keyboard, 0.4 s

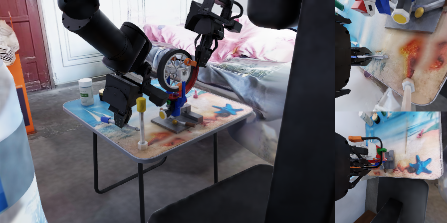R 108 242 951, -27 93 -24, 64 -1 -77, 5. L -155 434 898, -25 96 14, -48 0 -88, 12. Camera 461, 0 40 92, 100 0 0

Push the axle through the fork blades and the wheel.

R> x5 L> f6 x12
